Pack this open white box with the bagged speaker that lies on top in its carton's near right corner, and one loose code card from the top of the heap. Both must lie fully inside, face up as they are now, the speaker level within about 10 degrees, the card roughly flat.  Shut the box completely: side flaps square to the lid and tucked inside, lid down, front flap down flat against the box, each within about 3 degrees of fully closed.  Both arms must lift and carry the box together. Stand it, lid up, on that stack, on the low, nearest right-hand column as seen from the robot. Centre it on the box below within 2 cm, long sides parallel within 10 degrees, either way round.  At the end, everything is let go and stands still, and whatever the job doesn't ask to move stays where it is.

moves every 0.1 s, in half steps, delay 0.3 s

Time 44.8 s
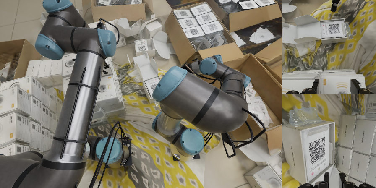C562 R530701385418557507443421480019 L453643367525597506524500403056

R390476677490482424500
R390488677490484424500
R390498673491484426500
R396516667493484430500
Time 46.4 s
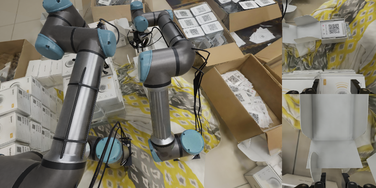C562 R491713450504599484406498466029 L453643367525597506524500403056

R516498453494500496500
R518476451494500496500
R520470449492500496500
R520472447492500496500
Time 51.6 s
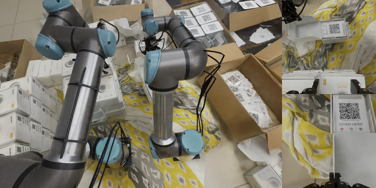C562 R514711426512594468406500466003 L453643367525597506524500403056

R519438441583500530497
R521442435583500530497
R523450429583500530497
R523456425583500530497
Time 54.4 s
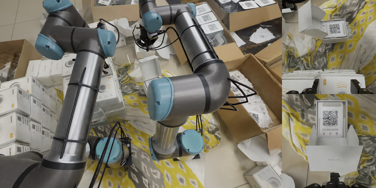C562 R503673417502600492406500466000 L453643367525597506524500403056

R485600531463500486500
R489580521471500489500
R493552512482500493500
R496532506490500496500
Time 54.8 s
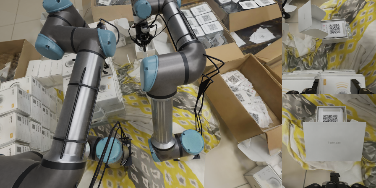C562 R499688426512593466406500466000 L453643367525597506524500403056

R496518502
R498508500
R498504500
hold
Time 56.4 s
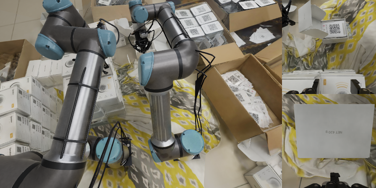C562 R500698424515590458406500466000 L453643367525597506524500403056

R536450408
R541444390
R548454372
R552466359
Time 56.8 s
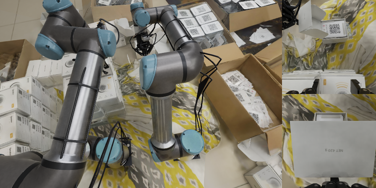C562 R502696416515590459406500466000 L453643367525597506524500403056

R555488353
R555508351
R552528361
R548544374502498500500
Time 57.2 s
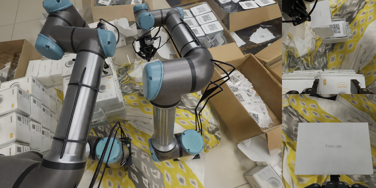C562 R508691402515590459406500466000 L453643367525597506524500403056

R537544400
R529540425504500502500
R518526451
R511516471
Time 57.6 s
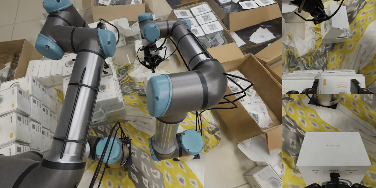C562 R514693385515590459406500466000 L453643367525597506524500403056

R505508484
R504504492
R502500496
hold
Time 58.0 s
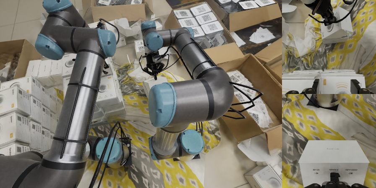C562 R516697379515590460406500466000 L453643367525597506524500403056

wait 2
R502504494504500502500
R503510488506500502500
R509528474516500505500
R514546461524500509500
R518570453535500512500
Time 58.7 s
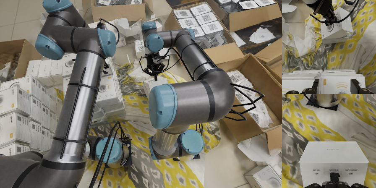C562 R517698378514591460406500466000 L453643367525597506524500403056

R520588447543500516500
R516594453545500516500
R514594461545500516500
R510582467537500512500
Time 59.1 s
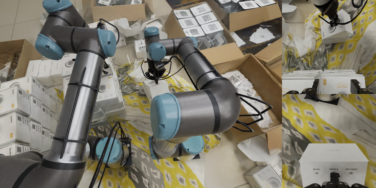C562 R518703374511594469406500466000 L453643367525597506524500403056

R509568474531500511500
R509550476522500507500
R509534476514500505500
R509524476510500504500
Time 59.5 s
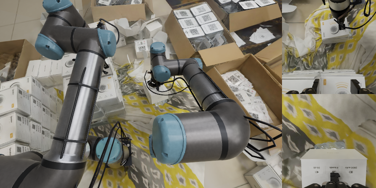C562 R520714369505599486406500466000 L453643367525597506524500403056

R509518476508500504500
R509514476506500502500
R507512478506500502500
R505510482
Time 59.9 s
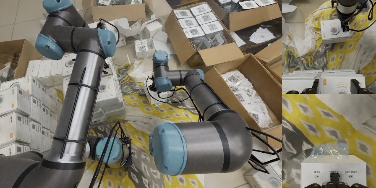C562 R521718366502600494406500466000 L453643367525597506524500403056

R505508486
R504504492
R502502494
hold
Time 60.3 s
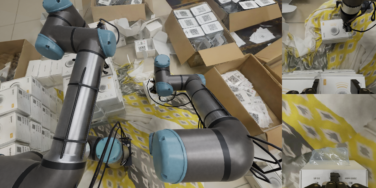C562 R522720363502600496406500466000 L453643367525597506524500403056

hold
hold
hold
hold
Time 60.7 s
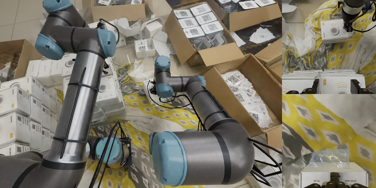C562 R522720362502600497406500466000 L453643367525597506524500403056

R500496500 L508504502
R500490500 L514508501500500502500
R502476502 L536520504498498504500
R502462504498504502500 L554530505498496508500
R511462518494528504500 L576542506496494510500
R517466529488552507500 L592550508497492514500
R526478543482580509500 L605556509495492514500
R532488553476600511500 L611560509495492516500
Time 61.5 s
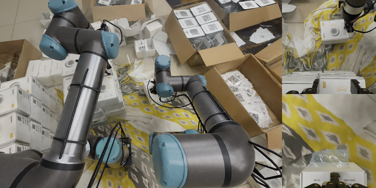C562 R522718362501600496406500467000 L457645368523597506525500403056

R537496558474612511500 L613564509495492516500
R539500562472620511500 L613570509495492516500
R541504566470624511500 L605586509495492516500
R541504568471626513500 L598602507497492514500
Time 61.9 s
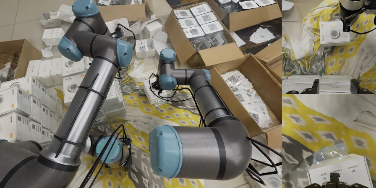C562 R525715367496599491400495495000 L469651369517598504528499404056

R541506568471626513500 L584628506497494512500
R543506568471626513500 L572650505496496510500
R541504564473618513500 L558672503498496508500
R539504560474610511500 L550688504498496508500
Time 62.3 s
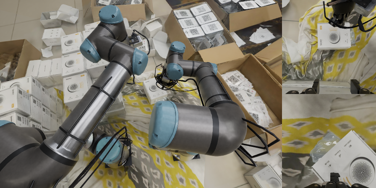C562 R530715374484597484411493545000 L481661370511599503531499405056

R530504549478588509500 L544698502498496506500
R524502539482570507500 L542702502498496506500
R515502525488546505500 L538692500498498506500
R509502516494528502500 L534680500498498506500
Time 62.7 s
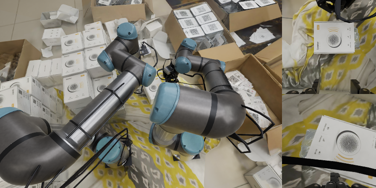C562 R534716382471594485443496582000 L489680371507600502533500406056

R504500510496514502500 L526646499
R502500506498506502500 L520614499
R502500504 L512574499
L508544498
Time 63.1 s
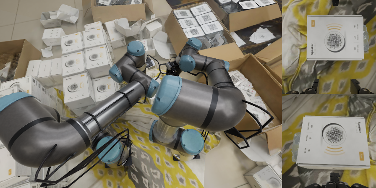C562 R536716385466593487464500593000 L494703371505600501534500406056

L504524498
L502512498
L500506500
hold
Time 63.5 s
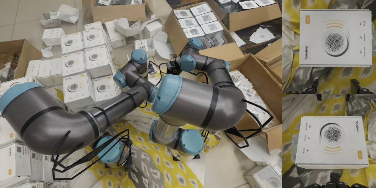C562 R537716386465593487465500594000 L496714371504600501535500406056

hold
hold
hold
R500506498 L500506500
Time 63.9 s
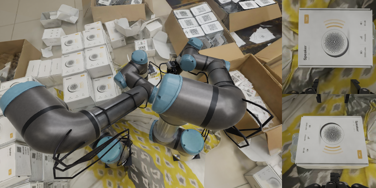C562 R537716386464593487465500594000 L496715371503600501535500406056

R498512498 L500512500
R498530498 L502528500
R496548496 L504542500
R494564494 L506560500
R492578492 L506572500
R488564491 L508578500
R486548491 L508578500
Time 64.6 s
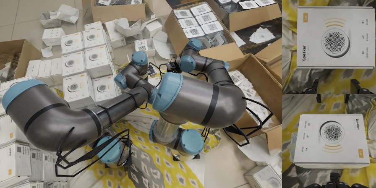C562 R537720386465593487465500594000 L496719371503600501535500406056

R484530491 L510560502
R482516491 L514540501
R482510493 L516522503
R482506493 L516510505
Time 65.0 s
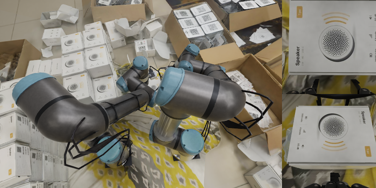C562 R536726385465593487465500594000 L497727371503600501535500406056

R486502495 L516504505
R488502495 L516502505
R492500496 L514500505
R494500496 L512498505
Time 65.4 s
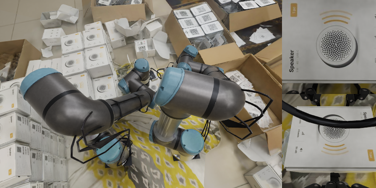C562 R534728384465593487465500594000 L499731371503600501535500406056

R496500496 L510498504
R496500496 L510496504
R496500496 L508496504
R496500496 L508496504
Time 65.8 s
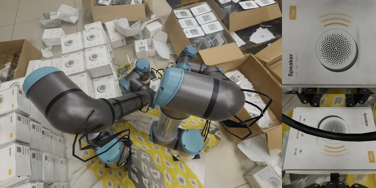C562 R533728384465593487466500594000 L499731372503600501535500406056

R494500496 L508496504
R494500496 L508496504
R494500496 L508496504
R494500496 L508496504
R494500496 L508496504
R494500494 L508494504
R494500496 L508494504
R494500494 L508494504
R494500496 L508494504
R494496494 L508492504
R494492494 L508488504
R494480494 L508476504
R496470496 L508464504
R492452494 L506444502
R488436491500502500500 L502428498
R475412479 L488404491500502498500
R463392470500504500500 L475386481500504498500
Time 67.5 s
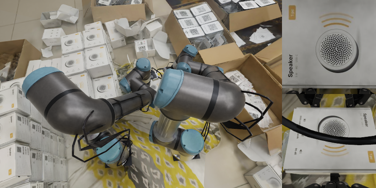C562 R533726384465593487466500594000 L500730372502600500535500406056

R450376460 L463370474502506498500
R442366455500506500500 L454362468502506498500
R438362451500506502500 L448356466502506498500
R436360451500508502500 L446354464502506498500
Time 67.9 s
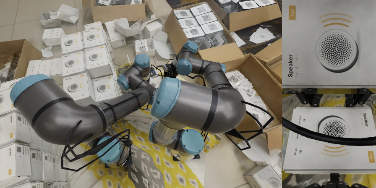C562 R531717383465593488466500594000 L498720370502600500534499406056

R434358449500508502500 L446352462502508498500
R434358449500506502500 L444352463502508498500
R433358447500506502500 L444350463502508498500
R433358447500506502500 L444350463500508496500
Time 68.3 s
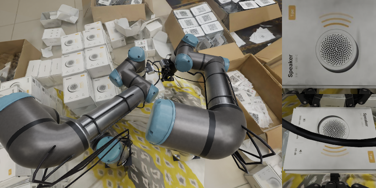C562 R525701378465593489469500595000 L491704366502600500532500405056

R433358447500506502500 L446352460500508496500
R433358447498506502500 L446352460500506496500
R430366449498506502500 L442362463502506496500
R424376452498506502500 L438370463502506498500
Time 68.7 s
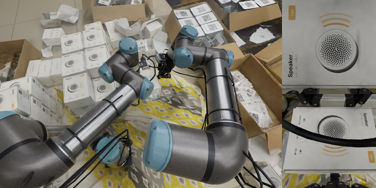C562 R518684372465593490472500596000 L484687362502600500529500404056

R414396456 L428392467502506498500
R406416460 L421410472
R394444467 L409438476
R385466473 L401462481
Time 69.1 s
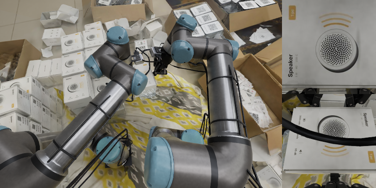C562 R511668367465593490474500597000 L476671357502600500527499404056

R377484478 L393482483
R371498482 L387494485
R367506482 L383502487
R365510482 L381508488
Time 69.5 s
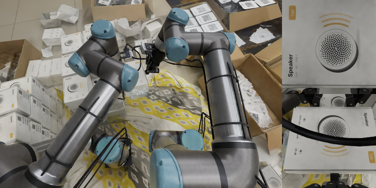C562 R500660363465593491475500597000 L465663354502600500525500403056

R369512484 L385510487
R375512484 L391510489
R389510487 L407510490
R403508488 L420508492
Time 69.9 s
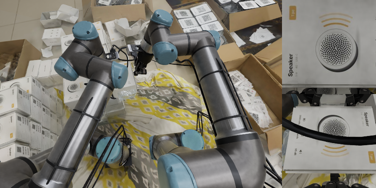C562 R485661362465593490475501597000 L450663353502600500525500403056

R423506490 L442506495
R442504493 L458504496
R460502494 L476502499
R474500495 L490500500
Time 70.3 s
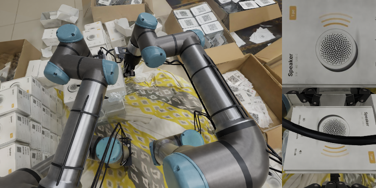C562 R473662361465593490475501597000 L438665351502600500525500403056

R482498497
R488498497 L504498502
R490496496 L506498502
R492496496 L508498502
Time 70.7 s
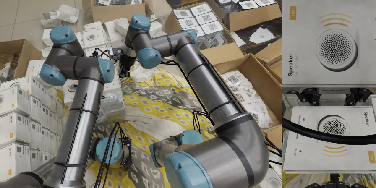C562 R468663360465593490475501597000 L433665351502600500525500403056

R492496496 L508498502
R492496496 L508498502
R492496496 L508498502
R492496496 L508498502
R492496496 L508498502
R492496496 L508498502
R492496496 L508498502
R492496496 L508498502
R492498496 L508498502
R492498496 L508500502
R492500498 L508502502
R490506498 L508506504
R490512500 L506512506
R488518501 L504518506
R488522503 L504522508
R488522501 L504522506
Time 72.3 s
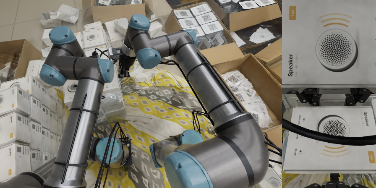C562 R467663360465593490475501597000 L432666351502600500525500403056

R488520501 L506520506
R490516498 L506514504
R490512498 L508510504
R492508496 L508506502
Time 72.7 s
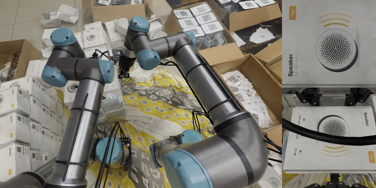C562 R467666361465593491475501597000 L432668352502600500525500403056

R492504496 L508504502
R492502496 L508502502
R494502496 L508500502
R496500496 L506500500
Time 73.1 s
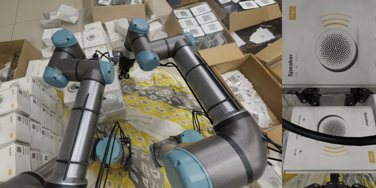C562 R467667361465593491475500597000 L432670352502600500525500403056

R498500498 L504500500
R500500498 L502500500
R504500500 L500498498
R506498500 L498498498
R510498500 L494498498
R508504500500502500515 L494472498
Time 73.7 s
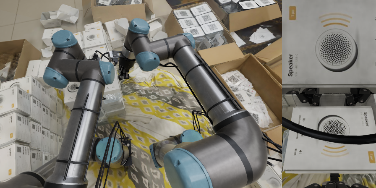C562 R467668361464593490475500597000 L432670352502600501525500403056

R508508500500502500515 L494446498
R504514500500502500533 L496420498
R502516500502500500533 L498402500
R500520498502500500539 L488396497
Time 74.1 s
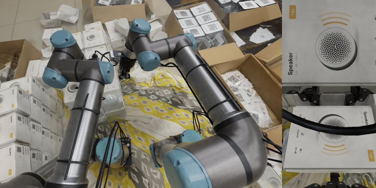C562 R467668361464593490475501597000 L431670352503600501525500403056

R500520498502500500536 L480392495
R494518496500500500529 L461394490
R490514494500500500523 L449396486
R482510493500500500511 L443404485
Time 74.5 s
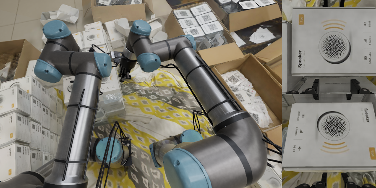C562 R468670361464593491476500597030 L431659352503600501525500403056

R478508493500500500505 L441412483
R474508491 L451430486
R472506491 L461444488
R472504491 L476464491
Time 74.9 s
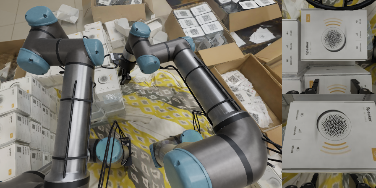C562 R467671361464593491476500597055 L425647350503600501525500403056

R472504491 L486478495
R478502493 L494488496
R482502495 L498492498
R488500497 L500496498
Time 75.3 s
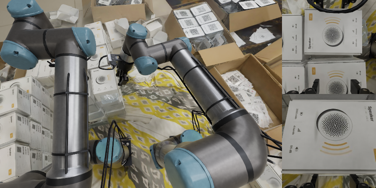C562 R463672360464593491476500597056 L420640349503600500525500403056

R492500498 L500496500
R496500500
hold
hold
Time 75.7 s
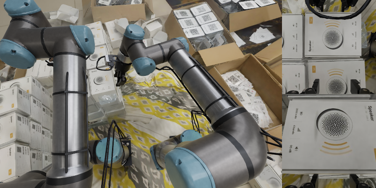C562 R461672359464593491476500597056 L420639349503600500525500403056

hold
R506498502
R514498503
R534496508
R555494511
R573478517
R585462518
R587432520
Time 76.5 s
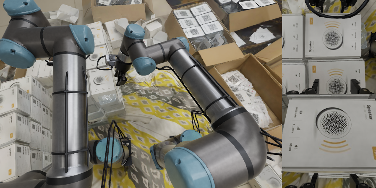C562 R462672360464593491476500597056 L420639349503600501525500403056

R587404520
R581392518
R575388515
R559406511
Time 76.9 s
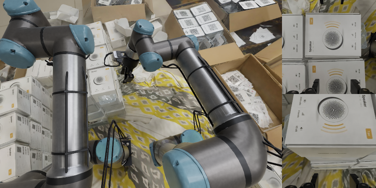C562 R472668362464593491476500597056 L420639349503600501525500403056

R544426508
R530452505
R518470501
R510484500
